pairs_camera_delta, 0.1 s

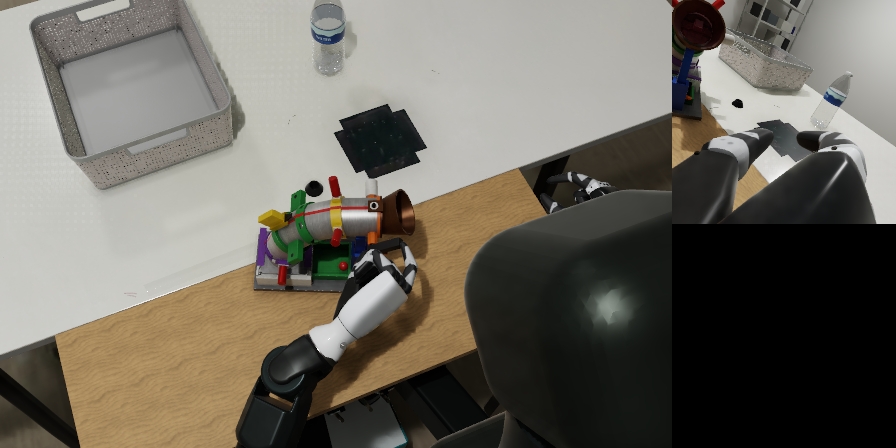R 322 -55 1095, -89 -37 25, 38 -92 1, 18, tips -21 57 216, -14 91 210, -21 60 145, -42 70 137, -64 81 133. L 71 37 1029, 24 -69 68, 84 -20 -50, 53, tips 23 78 187, 16 151 183, 26 99 132, 45 106 120, 66 117 112. Camera 1107, 0 -48 -88

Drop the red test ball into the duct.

R: position x=+16 y=+0 z=+7 rotation rx=-0.7 ry=+0.5 rz=+4.9 grip=+9 index index_x=+0 index_y=+0 index_z=+0 | L: position x=+1 y=-1 z=-3 rotation rx=+1.3 ry=-4.1 rz=+2.5 grip=-48 thumb thumb_x=+0 thumb_y=+0 thumb_z=+0
